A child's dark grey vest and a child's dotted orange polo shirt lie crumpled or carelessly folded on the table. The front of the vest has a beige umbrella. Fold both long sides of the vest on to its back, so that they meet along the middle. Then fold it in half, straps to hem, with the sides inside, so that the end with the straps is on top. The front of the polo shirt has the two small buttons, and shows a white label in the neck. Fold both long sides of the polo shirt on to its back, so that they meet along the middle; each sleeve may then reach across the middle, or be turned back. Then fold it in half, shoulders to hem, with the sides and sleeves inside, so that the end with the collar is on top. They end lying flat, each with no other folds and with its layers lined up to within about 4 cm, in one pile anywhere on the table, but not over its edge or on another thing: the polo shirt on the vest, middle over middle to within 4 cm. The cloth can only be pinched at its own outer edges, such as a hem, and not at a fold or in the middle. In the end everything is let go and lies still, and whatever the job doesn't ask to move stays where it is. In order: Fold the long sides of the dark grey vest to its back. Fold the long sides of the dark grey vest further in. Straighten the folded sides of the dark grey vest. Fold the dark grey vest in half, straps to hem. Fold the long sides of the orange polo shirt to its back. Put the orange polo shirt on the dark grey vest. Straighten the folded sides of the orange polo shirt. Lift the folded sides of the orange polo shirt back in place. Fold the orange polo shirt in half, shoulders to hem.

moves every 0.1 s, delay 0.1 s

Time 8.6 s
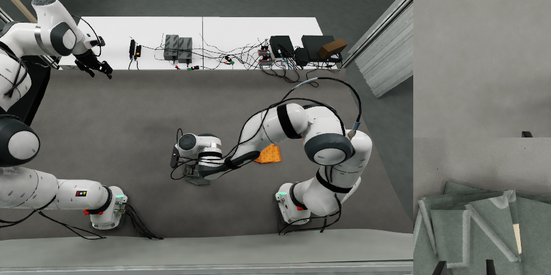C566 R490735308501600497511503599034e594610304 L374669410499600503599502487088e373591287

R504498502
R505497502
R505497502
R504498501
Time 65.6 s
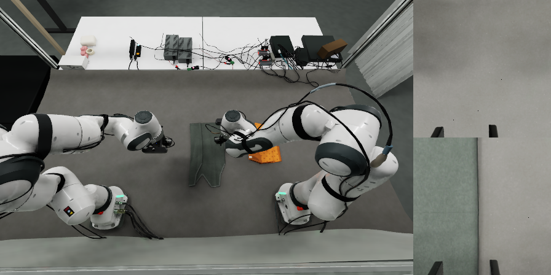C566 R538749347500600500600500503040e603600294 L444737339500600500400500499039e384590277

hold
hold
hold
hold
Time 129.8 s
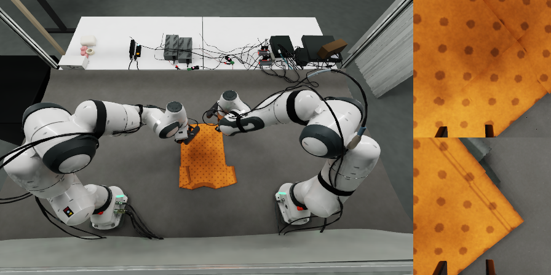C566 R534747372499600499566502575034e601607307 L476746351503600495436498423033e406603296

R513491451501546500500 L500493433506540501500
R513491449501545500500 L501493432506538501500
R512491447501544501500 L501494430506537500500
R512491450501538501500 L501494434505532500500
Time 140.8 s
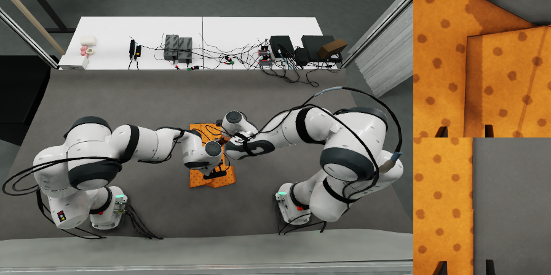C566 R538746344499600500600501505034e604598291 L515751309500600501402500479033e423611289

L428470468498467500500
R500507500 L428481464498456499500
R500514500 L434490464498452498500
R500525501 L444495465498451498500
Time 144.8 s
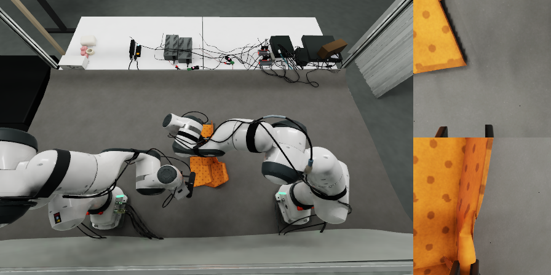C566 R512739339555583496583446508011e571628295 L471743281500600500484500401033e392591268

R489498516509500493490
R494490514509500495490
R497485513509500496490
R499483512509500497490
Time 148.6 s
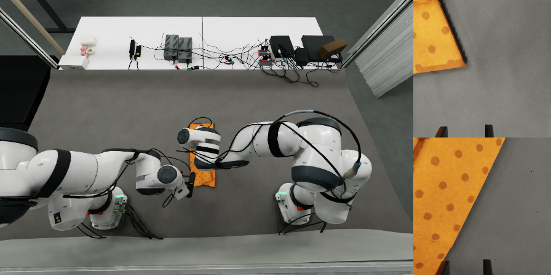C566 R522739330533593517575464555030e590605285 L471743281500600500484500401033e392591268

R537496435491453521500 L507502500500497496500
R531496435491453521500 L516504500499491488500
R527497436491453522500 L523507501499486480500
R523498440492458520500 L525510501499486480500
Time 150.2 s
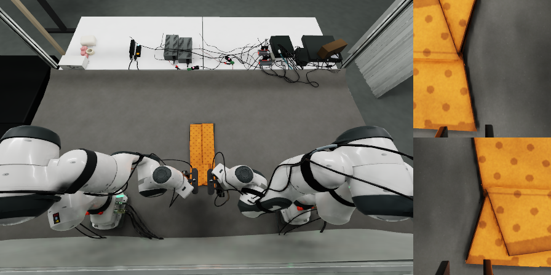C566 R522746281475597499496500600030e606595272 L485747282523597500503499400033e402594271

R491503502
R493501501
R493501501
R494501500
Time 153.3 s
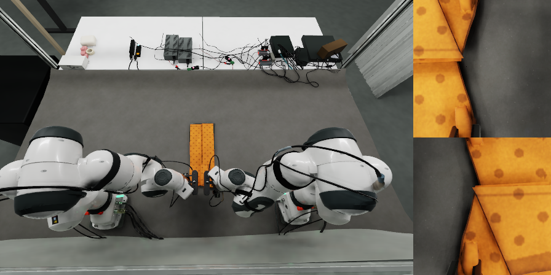C566 R518758281476597500499500600014e591602275 L485757282524597500502500400013e413600274

R499503502500499500486 L504506501500500500487
R500503501 L503504500500500500487
R500503501 L502502500
R501503500
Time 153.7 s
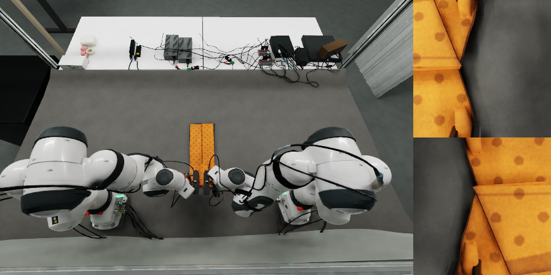C566 R518758282476597499498500600014e591602275 L487758282525597500502500400013e415601274

R501502500
R500502500
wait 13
R501495500 L499494500
R501488500499500500490 L498487500
R501473504498500500490 L498472504499500501490
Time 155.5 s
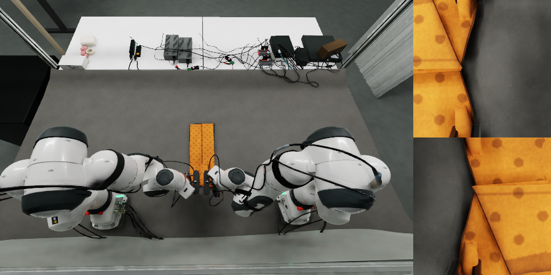C566 R518759282476597499498500600014e591602276 L487758282525597500502500400012e414601275

R501457508 L498456508498500501490
R503440519497500500490 L498439518497500500490
R504425528497500500490 L498427529498501498490
R507417537497501501490 L495422541498501498490
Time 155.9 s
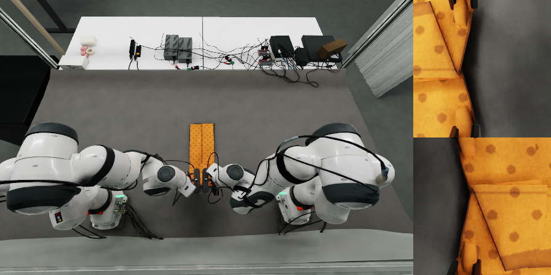C566 R516754284477597496497503600014e596600278 L487752283522597497503496400012e407598275

R509416542497502501490 L492423545
R510418542496502501490 L493425545498501498490
R510422540496502501490 L495428544497501497490
R508425539491501502490 L497430544493501497490
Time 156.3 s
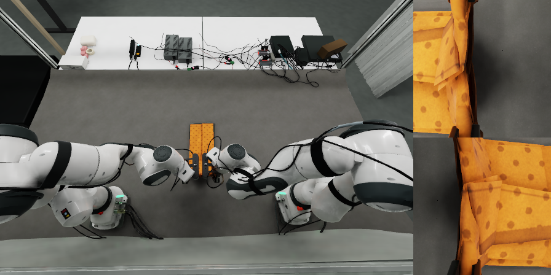C566 R517735298478597494497506600013e612593276 L485733296521597494503493400012e391591270

R506426539487501502490 L498431545489501496490
R504429540484501502490 L500434548486501496490
R501431542483501503490 L502437550485501495490
R498438544483501503490 L505444554485501495490
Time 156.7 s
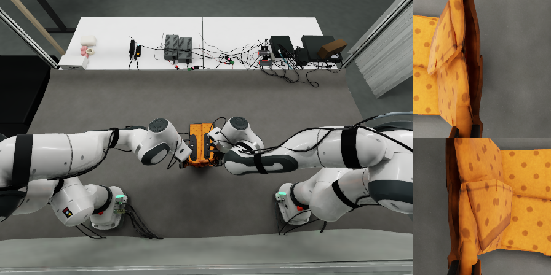C566 R520716316480596482498518598013e620591276 L482714313521596483504482402012e383589268

R495445546483501503490 L507451557485501495490
R492458550483501503490 L510464561484502495490
R488471554482501503490 L513477566484502495490
R485489558481500503490 L515494569483502494490
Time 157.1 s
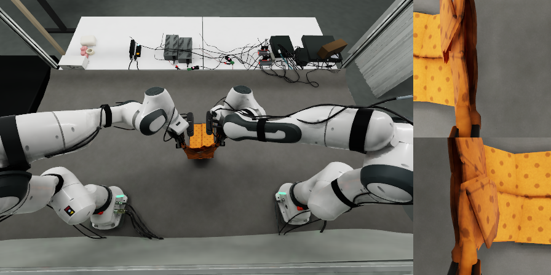C566 R522705331479594472499529596013e620592281 L480703328521594472505471405012e384590274

R483501560481500503490 L517506571483502494490
R481513558481500503490 L518518568482502494490
R479519556481500503490 L519525566482502494490
R479524551481500503490 L519531562482502493490
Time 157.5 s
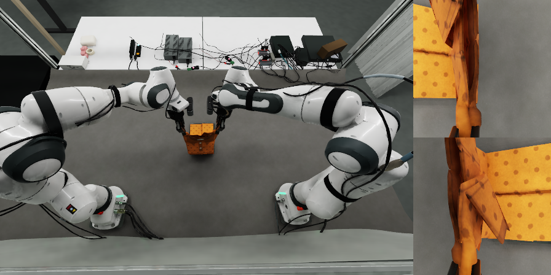C566 R523709351480588458500543590013e609599297 L479706348521589458506456410012e394597292

R478527548481500504490 L519534560483501493490
R478529545481500504490 L519538557483501492490
R478531544481500504490 L519539555483501492490
R478532542483500505490 L518540553484501491490
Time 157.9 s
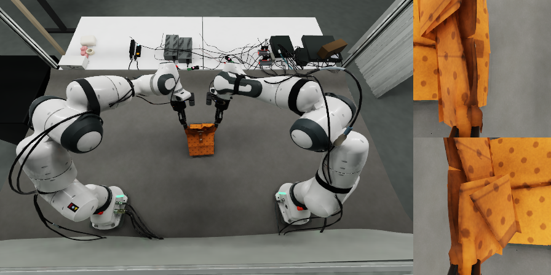C566 R523726369480579442502559581013e599619319 L479723366520580443507441420012e404615315

R477532541485500505490 L518541552486501491490
R476526535488499505490 L518536546489501491490
R476520529491499505490 L518530541492500491490
R476507520494500505490 L519517531495500491490
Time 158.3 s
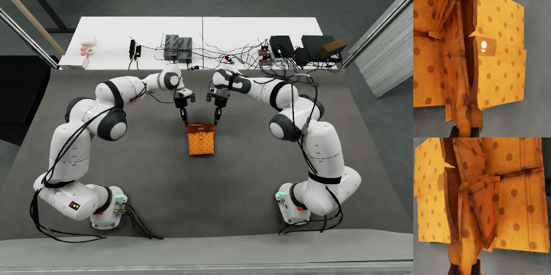C566 R524740380480572434502568573013e595640332 L479737376520573434507432427012e408634329

R476496512496500504490 L518505524497500491490
R477483504497501504490 L517493516498500491490
R478474500497501503490 L516485511499499492490
R480470497498501503490 L515481508499499492490
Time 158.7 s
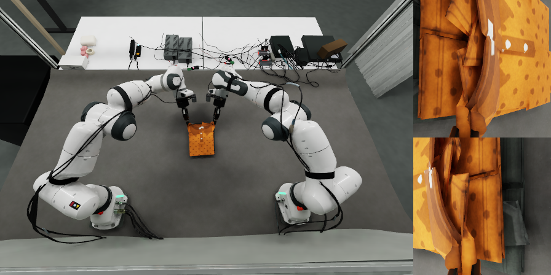C566 R522749385479570432500570572013e594655338 L480745382520571432505430429012e410648334

R481469495498501502490 L513480506499499492490
R482471494498501502490 L513481504498499493490
R483472493497501502490 L512483504498499493490
R485476494498501502490 L511486504499499493490
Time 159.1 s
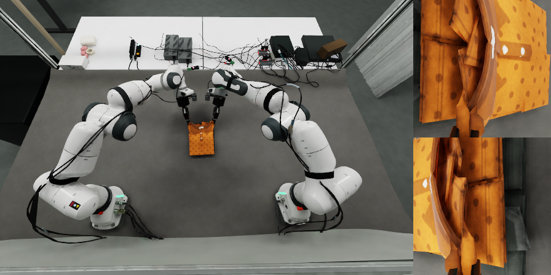C566 R521746385479569431499570571013e594656338 L481743382521570432504430429012e410649335

R490483496 L507491503499499495490
R494491497 L504496501499499496490
R497496497 L503499500
R499498498 L503501499
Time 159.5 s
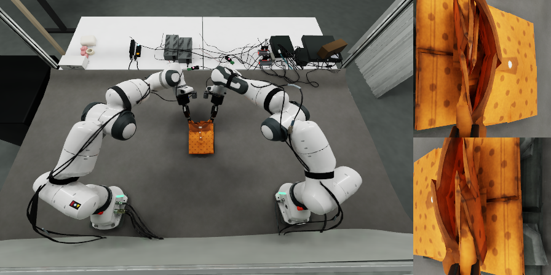C566 R518741384477568430499571570012e594656338 L483740384525568432502429430012e409649335

L503502499
L503501499
L502501500
R502501499
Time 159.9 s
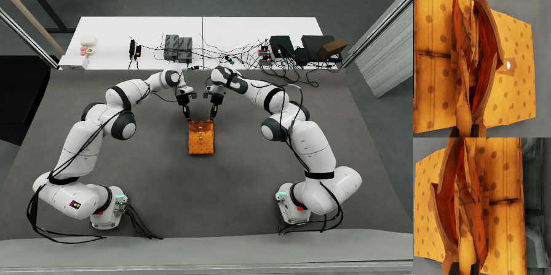C566 R517741384477568430499571570012e594656337 L483740383526568431501428430012e408650335

R502501499
R501501499
hold
hold
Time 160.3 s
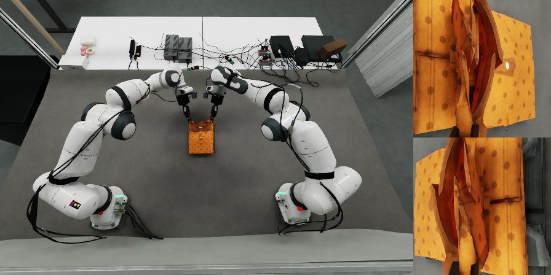C566 R517741384477568430499571570012e594655337 L483740383526568431501428430012e408650335

hold
hold
hold
hold
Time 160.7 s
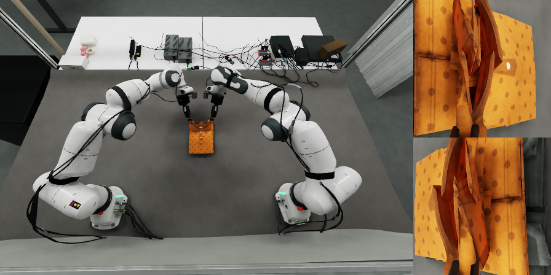C566 R518741384477568430499571570012e594655337 L483740383526568431501429430012e408650335

hold
hold
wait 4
R501500500500500500528 L499500500501500501528
R501500500500500500528 L499500500501500501528
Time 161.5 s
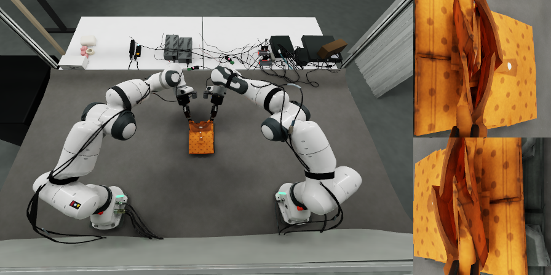C566 R517741384477568431499571570012e594655337 L483741383526568431501429430012e409650335

R501500500500500500528 L499500499500500501528
R501500499500500500519 L497499498500501501517
R502500499500500500506 L496499499
R502500500 L496499499
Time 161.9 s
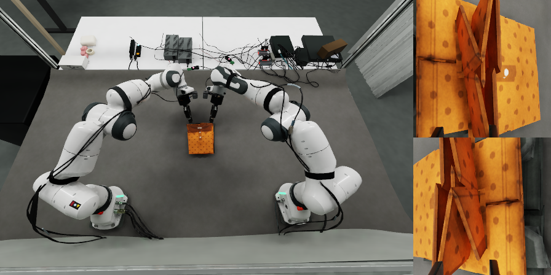C566 R517741384477569431499571571040e593655337 L484741384526569432501429429039e409650335

R502499500 L496498499
R502499500 L497498498
R502499500 L497498498
L497498498
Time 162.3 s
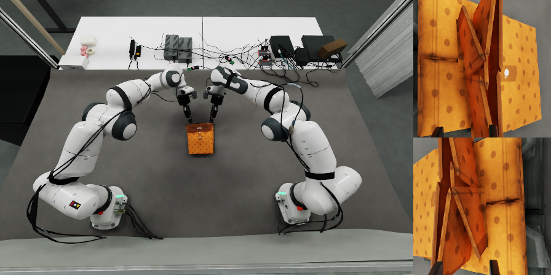C566 R517741384477568431499571570040e593654337 L484741384526569432501430429039e409650335

L497498498
L498498499
R503496503501500501500 L495494501501500500500
R505492505503500501500 L493490504503500499500
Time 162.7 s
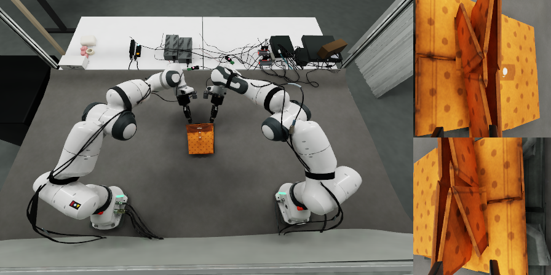C566 R518741384477569431499571571040e594653337 L484741383526568432501429429039e409649335

R511483508508501503500 L487482506509499498500
R517475509512502504500 L482475508514499496500
R522469503516502505500 L477471504518498495500
R527465495518502505500 L472468496520498495500
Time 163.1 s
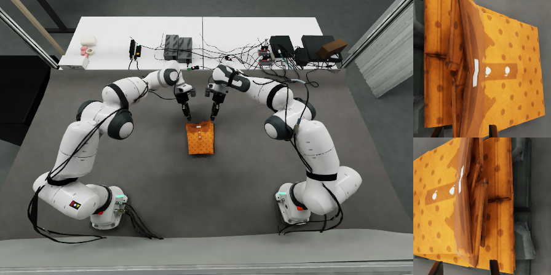C566 R519738388474574438498564577040e595645335 L482737387528573438501435424039e407641332

R529466485521502506500 L469470486522498494500
R531470477522502506500 L468472479524498494500
R531473470524503506500 L468475472526497493500
R531474466525503507500 L469476467527496492500
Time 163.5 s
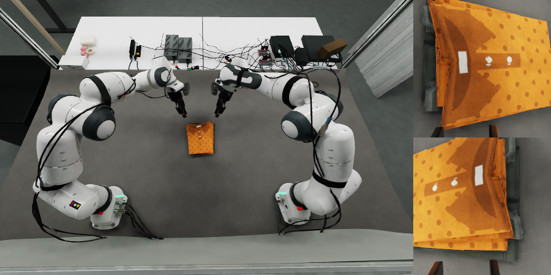C566 R527729389466584459496543590040e603619321 L474727388534585459499457410039e400617319

R531473464527503508500 L470475463528496491500
R531472462528503509500 L469474460529496491500
R530472463525503508500 L470475461526496492500
R527471465522502507500 L472475462523497493500
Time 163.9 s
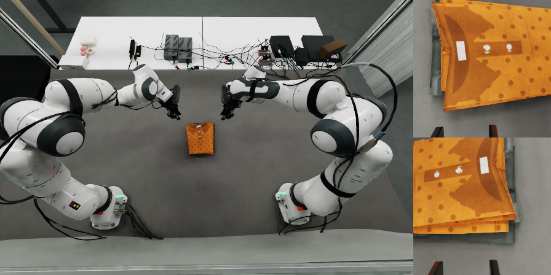C566 R537723381458589485498516599040e612601303 L465721380542589484499483401039e392600300

R519474472516501505500 L478478469517497495500
R511477480512500505500 L484481477513498496500
R500482490507500504500 L493487487508499497500
R493486498504499503500 L500491495506499498500
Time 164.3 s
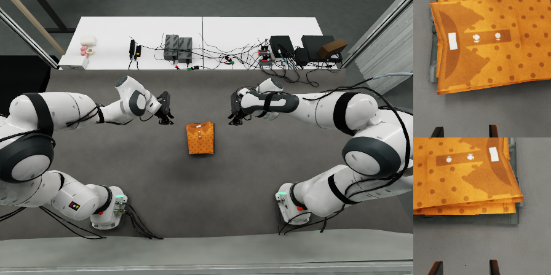C566 R545719372455589498500503600040e621593289 L458716371545589497500497400039e385592286

R487489503502499502500 L505494501504499498500
R484490505 L508496503503499498500
R483490506 L509496504502499498500
R483490506 L509496504502499498500
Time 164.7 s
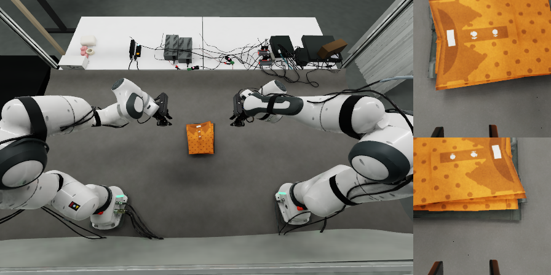C566 R546718371455589498500502600040e622592287 L457716371545589499501498400039e383591283

R484490506 L508496503
R487492506 L506497503
R492495506 L503498502
R496499504 L501499502
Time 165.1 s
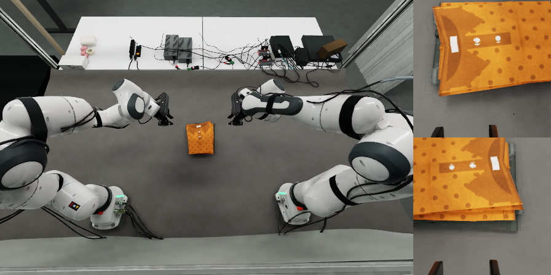C566 R543716372453588499499500600040e622592287 L459715371546589500501500400039e384591283

R499502502 L501499502
R500504500 L500499502
R501504500
R501504500
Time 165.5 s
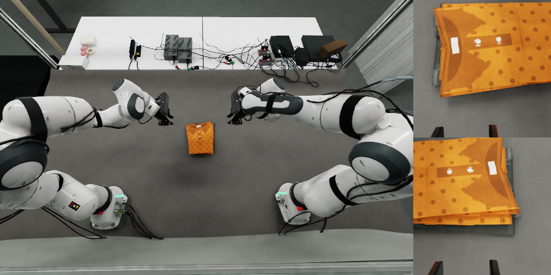C566 R542715373453588500499500600040e622592287 L459715371547589501501500400039e384591283

R501504501
R501503502
R500501502
hold
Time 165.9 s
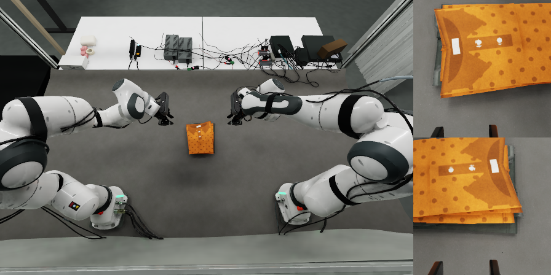C566 R542716372453588499498501600040e622592287 L459715371547588501501500400039e384591283

hold
hold
hold
hold
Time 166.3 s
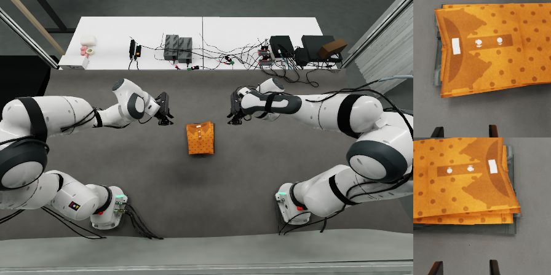C566 R542716373453588499499501600040e621593288 L459715372547588501502500400039e384591283

hold
hold
hold
hold
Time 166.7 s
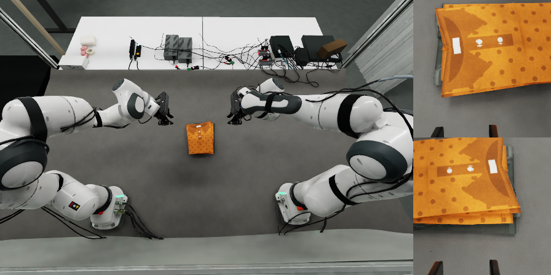C566 R542716373453588499499501600040e621593288 L459715372547588501502500400039e384591283

hold
hold
hold
hold
